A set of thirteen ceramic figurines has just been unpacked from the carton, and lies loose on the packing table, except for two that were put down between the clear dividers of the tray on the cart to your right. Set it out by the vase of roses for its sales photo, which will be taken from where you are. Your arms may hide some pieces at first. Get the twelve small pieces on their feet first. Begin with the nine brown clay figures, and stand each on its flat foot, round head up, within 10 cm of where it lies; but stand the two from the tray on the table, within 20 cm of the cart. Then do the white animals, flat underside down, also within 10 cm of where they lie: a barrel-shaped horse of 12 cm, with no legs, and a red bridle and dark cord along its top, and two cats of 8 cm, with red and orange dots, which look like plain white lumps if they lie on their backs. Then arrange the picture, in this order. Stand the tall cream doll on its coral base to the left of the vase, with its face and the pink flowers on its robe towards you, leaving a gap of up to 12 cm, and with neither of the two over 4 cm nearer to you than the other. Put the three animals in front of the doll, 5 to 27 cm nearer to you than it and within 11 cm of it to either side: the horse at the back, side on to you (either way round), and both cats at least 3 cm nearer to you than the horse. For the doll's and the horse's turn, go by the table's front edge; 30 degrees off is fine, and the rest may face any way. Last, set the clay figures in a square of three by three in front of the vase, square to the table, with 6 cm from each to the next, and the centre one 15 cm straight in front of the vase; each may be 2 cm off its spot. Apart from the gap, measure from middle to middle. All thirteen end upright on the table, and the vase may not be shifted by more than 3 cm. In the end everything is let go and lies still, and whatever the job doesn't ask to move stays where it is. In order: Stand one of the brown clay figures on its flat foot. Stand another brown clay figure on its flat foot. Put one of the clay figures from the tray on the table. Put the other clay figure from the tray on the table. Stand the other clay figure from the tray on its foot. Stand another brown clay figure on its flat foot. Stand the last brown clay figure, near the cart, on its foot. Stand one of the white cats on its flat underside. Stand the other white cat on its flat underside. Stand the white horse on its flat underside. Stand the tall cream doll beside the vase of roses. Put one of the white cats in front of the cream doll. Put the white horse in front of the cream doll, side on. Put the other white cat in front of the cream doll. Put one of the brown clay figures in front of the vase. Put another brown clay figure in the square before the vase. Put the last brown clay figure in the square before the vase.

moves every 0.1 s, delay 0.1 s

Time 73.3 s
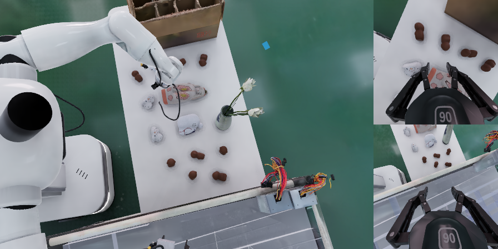C576 R493749217519586548598487483074e424666163 L469813387483592534576490565054e450687374

L496507517505500501500
L497506515504500501500
L498507515505500501500
L496507517505500501500
L498506511503501501500
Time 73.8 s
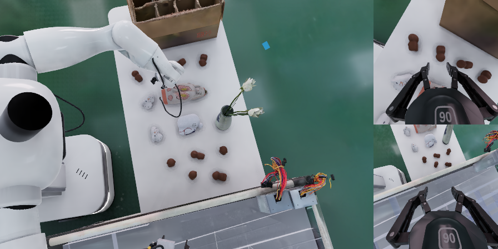C576 R493749217519586548598487483074e424666163 L467816397480589542575486564054e451691370

L499504510503500500500
L500504508503500500500
L499504507
L499504506502501500500
L499503507502500500500
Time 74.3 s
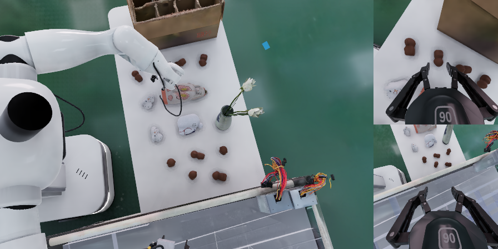C576 R493749217519586548598487483074e424666163 L466817401480586546575484564054e451694368

L499504506502500501500
L500503505
L501503501
hold
hold
